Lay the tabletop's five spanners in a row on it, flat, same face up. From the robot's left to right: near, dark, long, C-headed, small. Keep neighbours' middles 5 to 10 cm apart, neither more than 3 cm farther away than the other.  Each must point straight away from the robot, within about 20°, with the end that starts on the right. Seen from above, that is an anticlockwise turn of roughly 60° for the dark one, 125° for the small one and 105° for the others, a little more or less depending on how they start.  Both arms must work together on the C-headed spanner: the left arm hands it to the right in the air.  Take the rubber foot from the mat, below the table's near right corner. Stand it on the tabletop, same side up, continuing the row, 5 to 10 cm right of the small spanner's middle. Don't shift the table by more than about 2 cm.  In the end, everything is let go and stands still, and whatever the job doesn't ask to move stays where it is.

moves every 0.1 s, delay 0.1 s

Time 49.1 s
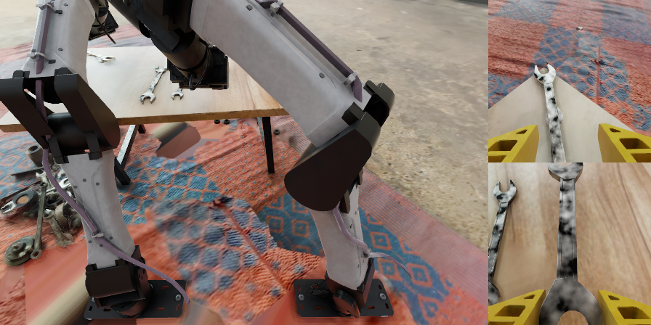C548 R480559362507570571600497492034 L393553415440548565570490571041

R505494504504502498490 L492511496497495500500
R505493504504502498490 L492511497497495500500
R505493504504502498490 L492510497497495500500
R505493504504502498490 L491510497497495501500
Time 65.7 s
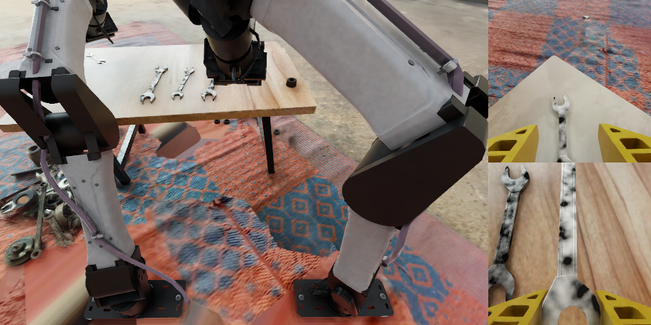C548 R496557359508573568600497492030 L394554411440552561570497571041

R500511503501501497490 L481542499490491499500
R499515504501501496490 L477551502489489499500
R501512502502501497490 L478542498492490500500
R503508501502501498490 L479533494494490501500
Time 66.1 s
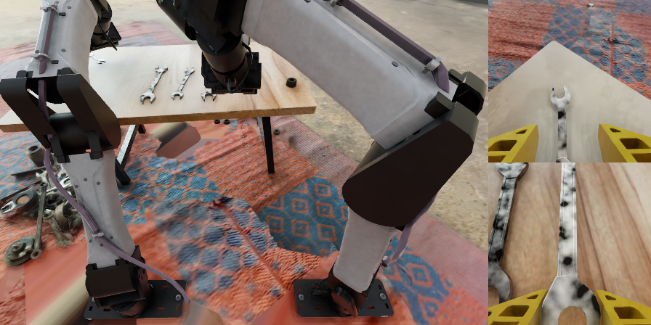C548 R494564360510574567599493492030 L392563412440557556568500573041

R506503500503501499490 L483525491495492501500
R507498499504501500490 L485513488498492502500
R508495497503501500490 L487515486497493502500
R507496497 L487518486496494502500
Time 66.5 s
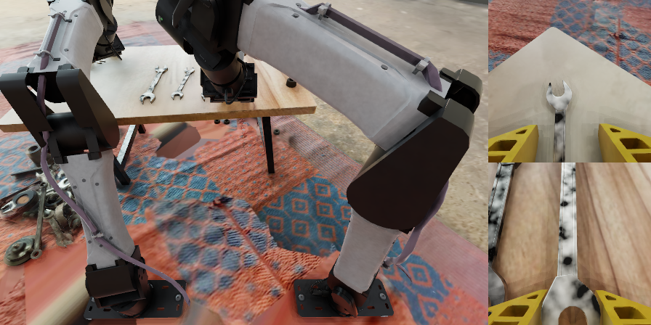C548 R494567361511573568599493491030 L391567413439557555567499574041

R507496498502501500518 L487522487494494501460
R507497498501501500518 L487525487493494501460
R506489498501500500516 L489525488493494501483
R505483498 L489526488493495500492
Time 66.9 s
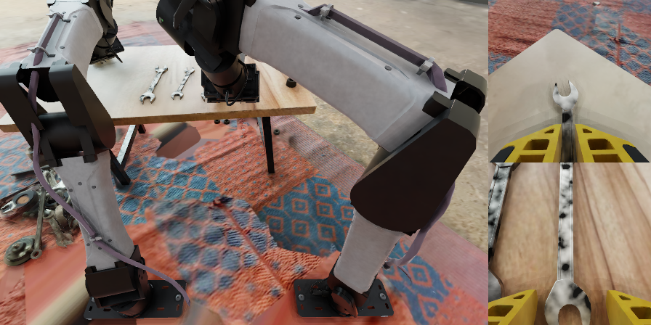C548 R494567361512572568599492491047 L391567413438555556566498575008

R504467498 L489526489492495500492
R500455501 L489527489491495500492
R497459504503496503500 L490516490492496500492
R496469505504494503500 L492505491492496500492
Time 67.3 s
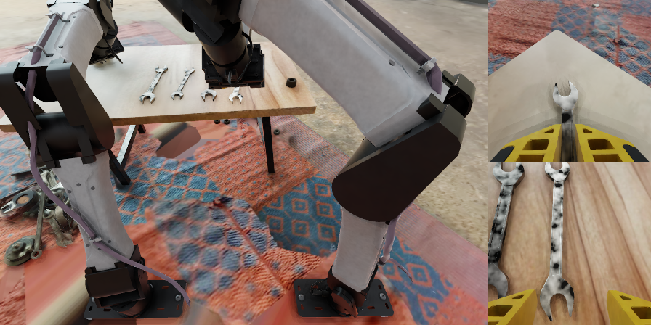C548 R495555360511572569599493491047 L391567412438555556566498575008

R498482504503489499506 L494484493497498502492
R498491504502485497506 L495465499504500504492
R498495503503479496500 L503457496505505505492
R505494500504476495500 L510455492504511506492
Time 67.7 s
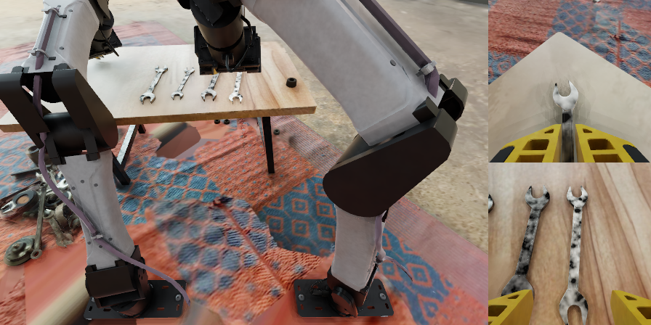C548 R491553363502568573600494503052 L392560411439555557568499573008

R508490499507471494500 L523468486500520508492
R507489499508466493500 L535471478500528509492
R504492499509461491500 L551469465502537513492
R499496499509458490500 L562469459505545516492
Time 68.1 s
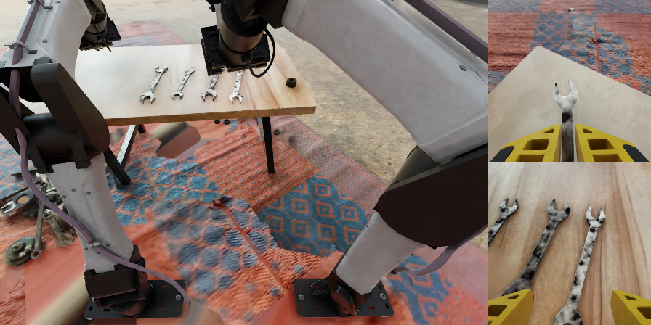C548 R492550366482560578595491529052 L401555408452551572584502554008

R495497498510455489500 L572476455505553519492
R492497497511453490500 L578485455505558521492
R491495496512452491500 L583492457505562523492
R490493494513451493500 L586494457506564523492
